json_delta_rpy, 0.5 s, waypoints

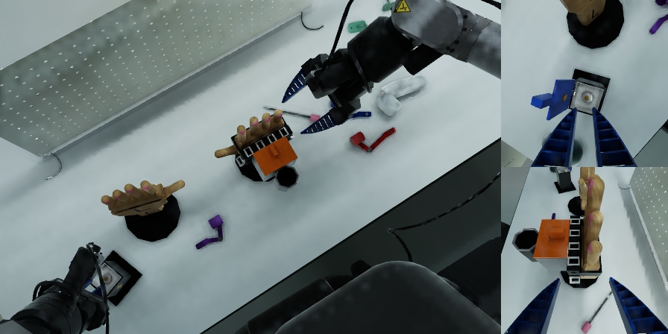R 381 -217 173, 4 74 -68, 100 -3 3, 67. L 308 286 119, 20 -22 -95, -80 -60 -3, 21. Camera 189 9 1055, 17 -10 -98, -53 -85 0

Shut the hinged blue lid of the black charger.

{"right": {"position": {"x": 0.2, "y": -0.1, "z": 0.2}}, "left": {"position": {"x": 22.2, "y": 27.7, "z": 45.7}, "rotation": {"roll": 0.8, "pitch": -3.6, "yaw": -28.9}, "grip": 0.21}}
